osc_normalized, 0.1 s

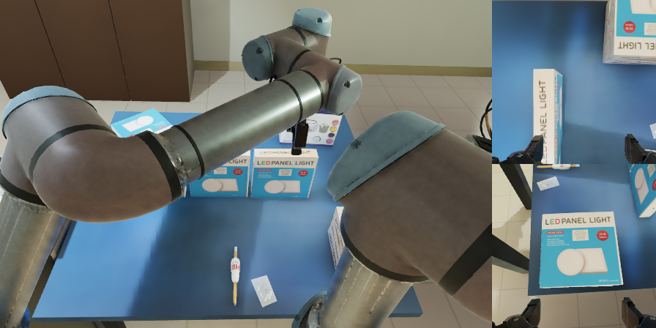R 377 -524 250, 1 31 -95, 100 -6 -1, 87. L 560 -194 267, -1 0 -100, -100 0 1, 88. Camera -116 -31 837, 72 -5 -69, -3 -100 4

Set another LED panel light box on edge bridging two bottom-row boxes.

[0.000, 0.000, 0.000, 0.000, 0.000, 0.000, -0.99, 0.000, 0.000, 0.000, 0.000, 0.000, 0.000, -0.99]
